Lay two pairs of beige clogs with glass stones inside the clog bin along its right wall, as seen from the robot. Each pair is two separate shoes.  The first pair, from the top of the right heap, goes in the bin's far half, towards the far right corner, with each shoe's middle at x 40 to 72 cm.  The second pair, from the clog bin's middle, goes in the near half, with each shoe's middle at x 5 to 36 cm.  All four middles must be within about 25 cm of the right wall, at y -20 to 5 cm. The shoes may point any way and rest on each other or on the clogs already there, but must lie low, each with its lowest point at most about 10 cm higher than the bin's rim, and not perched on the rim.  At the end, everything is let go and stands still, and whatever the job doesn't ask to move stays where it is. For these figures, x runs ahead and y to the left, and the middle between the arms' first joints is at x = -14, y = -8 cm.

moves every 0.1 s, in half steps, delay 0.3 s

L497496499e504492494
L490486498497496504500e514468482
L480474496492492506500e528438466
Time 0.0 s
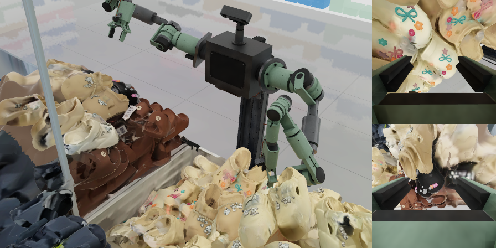C534 R412705740466584457429507570077e397682815 L584782569505600508490493599077e623758549

L476466496493490508500e540410458
L478462495494484510500e556394460
L482464495495478509500e566384466
L487470495500476509500e575384477
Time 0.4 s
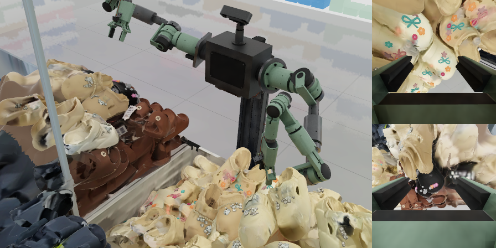C534 R412705740466584457429507570077e397682815 L580778568501600505487495599076e628749545

L491476495503472510500e582392489
L494480496503472512500e579406502
L496486495505474511500e571426508
L498490496506478508500e554446511
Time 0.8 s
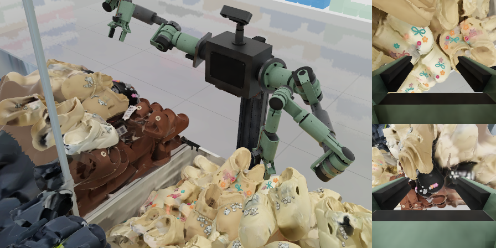C534 R412705740466584457429507570077e397682815 L576771568493600504471494595076e642726539

L499494498504486505500e533468508
Le512488503
hold
hold
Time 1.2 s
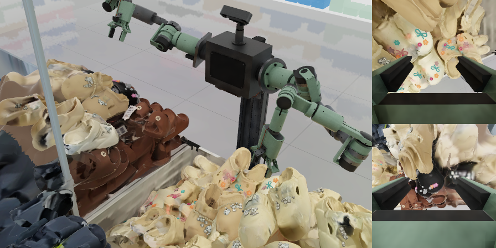C534 R412705740466584457429507570077e397682815 L574768567485599506455488589076e655711540

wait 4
L497502499500498500500e495500498
L487508500502492495500e475498494
L472516498503486488500e446494489
L462520494501480484500e421488485
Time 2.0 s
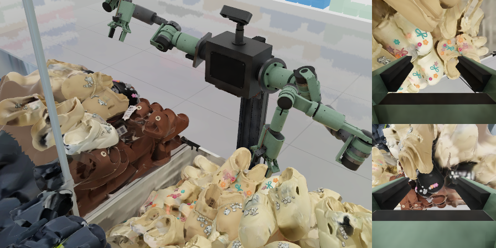C534 R412705740466584457429507570077e397682815 L574768567485599506454488588076e655710540

L454522491497476479500e404482486
L447520488492472475500e385470491
L446514480485468474500e376456500
L445506469476464474500e372444511
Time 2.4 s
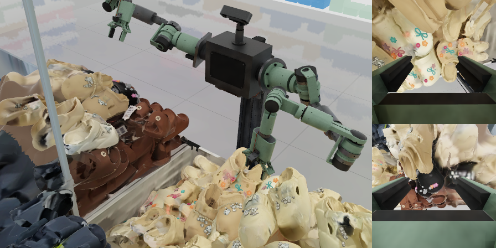C534 R412705740466584457429507570077e397682815 L568772566495600506441492580076e642708538

L446494457468462475500e370434525
L449480449459462480500e375426536
L454464442454464482500e388420548
L460450440452466488500e400422555
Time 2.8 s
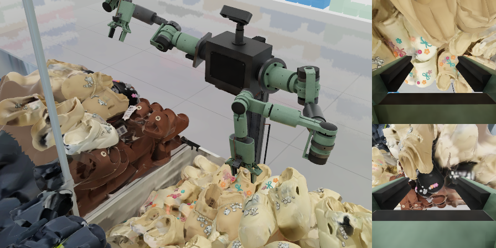C534 R412705740466584457429507570077e397682815 L557775561515599494422516560076e616698539

L467442441453468494500e420428554
L473442449459472498500e438440550
L480450463469480500500e456456541
L490468478480490501500e475474526
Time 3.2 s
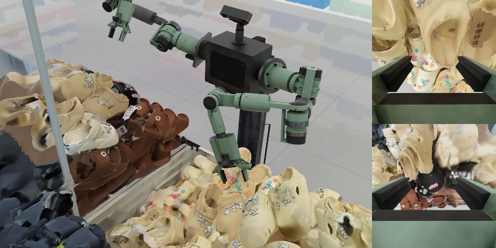C534 R412705740466584457429507570077e397682815 L549768548532589468412541525076e593683548

L496488491494496501500e491490509
hold
hold
hold
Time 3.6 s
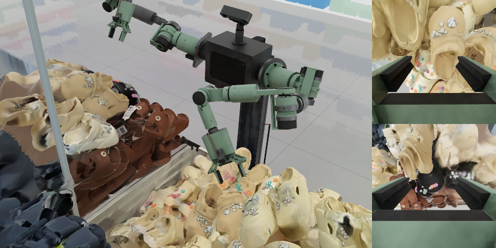C534 R412705740466584457429507570077e397682815 L545759541537582456410544505076e585674555

hold
L505510502499500498478
L510522502499502498478
L510526502499502498485
L512526501
L512524501
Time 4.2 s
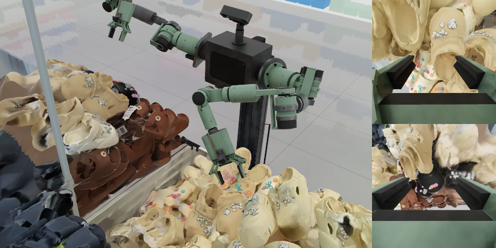C534 R412705740466584457429507570077e397682815 L546760541538581455410544505061e585674556

L511524499
L510524497501500497500
L510522497
L510520497
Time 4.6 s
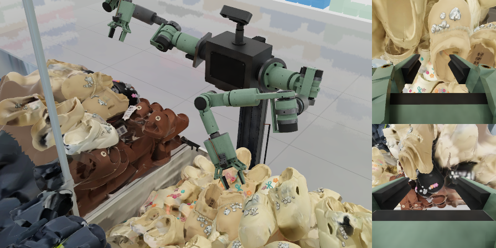C534 R412705740466584457429507570077e397682815 L548766541538581455411545505054e585677554

L510518497
L508516498
L505512497
L505512497
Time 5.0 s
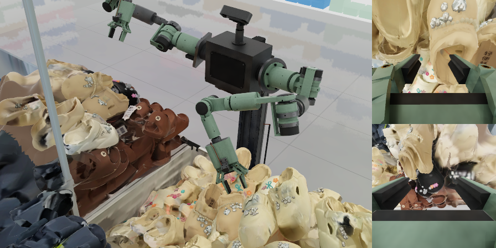C534 R412705740466584457429507570077e397682815 L550770541539580455411546505054e585679553

L505512497
L505510497
L505510496
L505510496
